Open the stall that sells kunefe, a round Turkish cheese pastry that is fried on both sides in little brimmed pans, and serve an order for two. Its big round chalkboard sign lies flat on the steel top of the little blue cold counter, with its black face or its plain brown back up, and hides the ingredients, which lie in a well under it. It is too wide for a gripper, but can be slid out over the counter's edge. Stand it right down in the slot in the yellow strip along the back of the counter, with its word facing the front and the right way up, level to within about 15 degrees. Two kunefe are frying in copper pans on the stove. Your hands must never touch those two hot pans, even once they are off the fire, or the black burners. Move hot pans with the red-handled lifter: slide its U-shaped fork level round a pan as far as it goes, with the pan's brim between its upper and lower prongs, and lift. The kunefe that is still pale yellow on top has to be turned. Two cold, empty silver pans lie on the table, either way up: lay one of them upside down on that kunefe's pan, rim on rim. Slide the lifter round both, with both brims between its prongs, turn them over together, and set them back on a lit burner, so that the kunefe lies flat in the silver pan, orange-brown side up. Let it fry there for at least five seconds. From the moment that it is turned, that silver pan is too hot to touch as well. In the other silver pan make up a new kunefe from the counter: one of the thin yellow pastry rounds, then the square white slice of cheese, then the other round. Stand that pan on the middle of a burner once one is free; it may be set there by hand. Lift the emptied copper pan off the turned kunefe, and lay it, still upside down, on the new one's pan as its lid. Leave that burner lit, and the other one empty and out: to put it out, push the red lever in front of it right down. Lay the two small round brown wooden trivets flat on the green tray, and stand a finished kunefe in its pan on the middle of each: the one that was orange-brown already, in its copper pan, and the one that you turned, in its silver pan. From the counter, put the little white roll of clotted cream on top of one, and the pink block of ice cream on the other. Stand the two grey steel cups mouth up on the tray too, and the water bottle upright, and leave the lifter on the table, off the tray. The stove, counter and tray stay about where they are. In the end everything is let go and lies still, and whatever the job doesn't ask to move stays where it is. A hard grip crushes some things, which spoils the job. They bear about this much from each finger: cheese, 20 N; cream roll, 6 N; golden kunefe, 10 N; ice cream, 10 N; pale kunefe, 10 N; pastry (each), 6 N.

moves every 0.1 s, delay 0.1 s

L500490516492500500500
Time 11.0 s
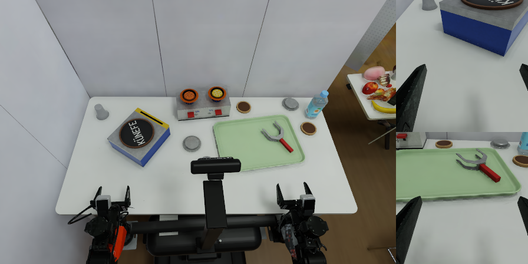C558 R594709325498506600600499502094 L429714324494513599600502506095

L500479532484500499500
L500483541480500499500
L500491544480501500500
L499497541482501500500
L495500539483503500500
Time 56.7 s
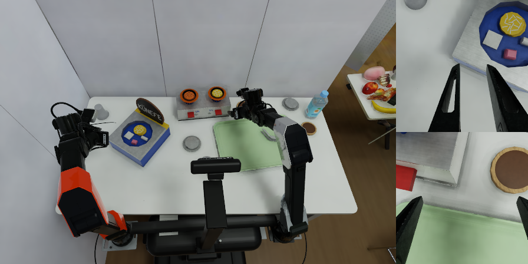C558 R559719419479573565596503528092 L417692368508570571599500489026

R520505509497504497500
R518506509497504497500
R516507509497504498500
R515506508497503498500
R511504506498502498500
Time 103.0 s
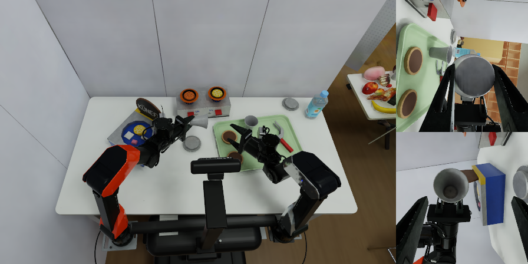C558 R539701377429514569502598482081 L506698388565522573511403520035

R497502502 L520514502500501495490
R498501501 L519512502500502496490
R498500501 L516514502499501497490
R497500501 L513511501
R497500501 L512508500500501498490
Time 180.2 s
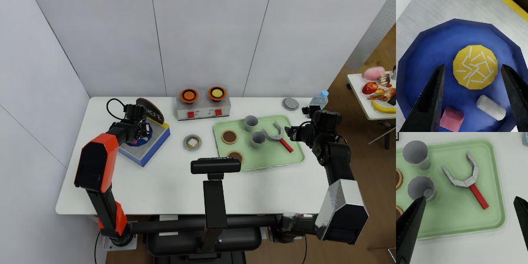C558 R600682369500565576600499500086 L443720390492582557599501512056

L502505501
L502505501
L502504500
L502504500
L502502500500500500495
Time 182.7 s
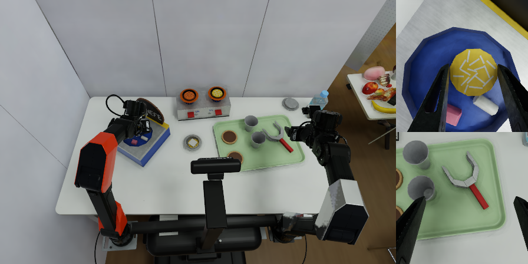C558 R600682369500565576600499500086 L445715390493582557599501511047

L534485496501513500500
L535487496501513499500
L537490495501514499500
L534493495501513500500
L534497495500513500500
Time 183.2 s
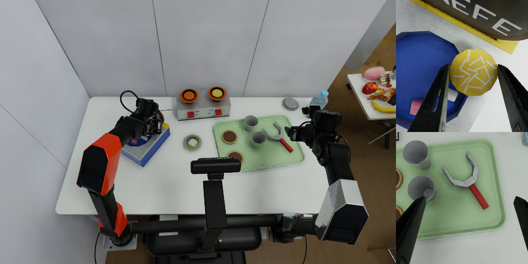C558 R600682369500565576600499500086 L462709388506581558599501489047

L536500495500514500500
L534503496499513500500
L534506496499513500500
L536509496500514500500
L534511495500513500500
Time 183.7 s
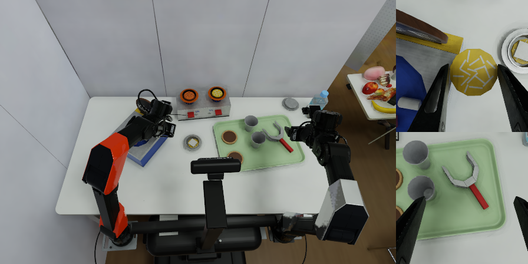C558 R600682369500565576600499500086 L478710385518582555594501467047

L533514496500513500500
L534516496499513500500
L534518495499512501500
L521513497499508501500
L517511499500506500500
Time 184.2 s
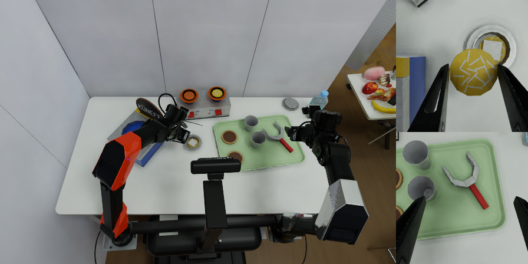C558 R600682369500565576600499500086 L493716383528582549586501449047

L516511500500506500500
L517512499500506500500
L514514498500505500500
L511511499500504500500
L506507499
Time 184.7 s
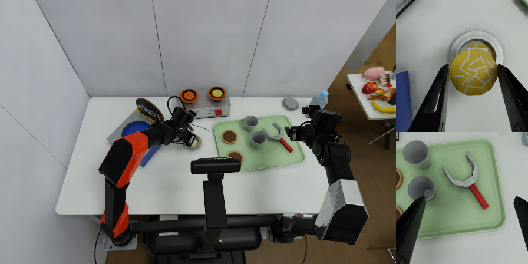C558 R600682369500565576600499500086 L499720383532582548582501443047

L505507500
L504507500500502500500
L505509500
L504510500
L503509500
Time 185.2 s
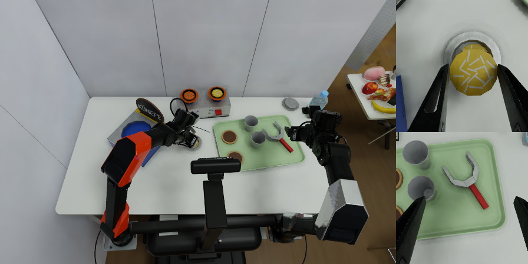C558 R600682369500565576600499500086 L500723383533582547581501441047

L501507500
L501505500
L501503500
L501502500
hold
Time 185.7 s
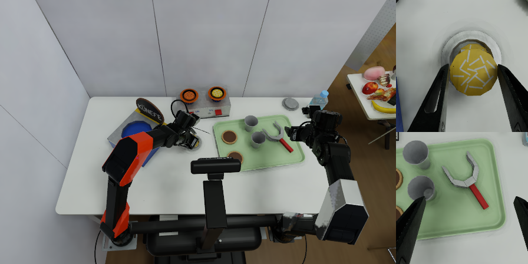C558 R600682369500565576600499500086 L500724383533582547581501441047

hold
hold
hold
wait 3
L502508502500501500500
L502514503
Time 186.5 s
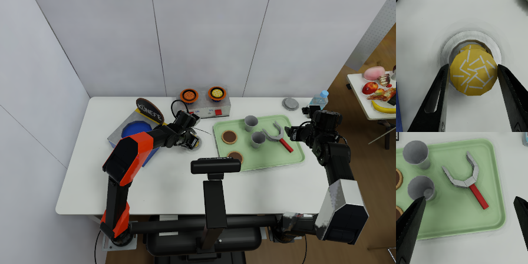C558 R600682369500565576600499500086 L501725383534581547580501441047

L501518502
L500514501498500501500
L500510502
L500508503
L500508503
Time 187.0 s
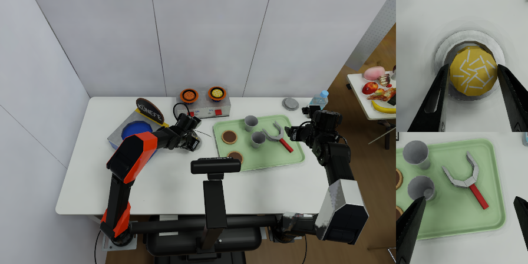C558 R600682369500565576600499500086 L502731384534582545580501440047

L500508502
L499507501
L499506501
L500505502
L499504502500500500507
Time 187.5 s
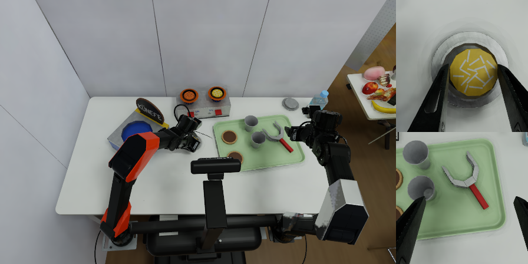C558 R600682369500565576600499500086 L503734384534582545580501440047

L499502501500500500507
L498502500500500500505
L498502500
L498502500
L498501500
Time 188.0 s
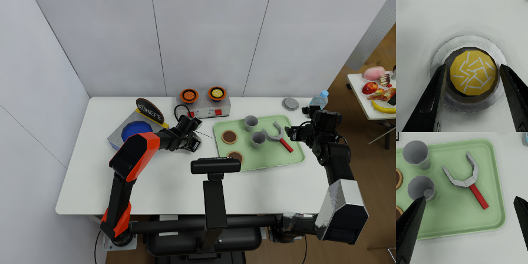C558 R600682369500565576600499500086 L503734384535582546580500440053

L498501500
L498501500
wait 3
R504508511501502500500 L496492497
R509517523502504500500 L494483495
R512526528501505500500 L493476493
R513529529500505500495 L488470494502498498500
R513527528501505499495 L482469494503497498500
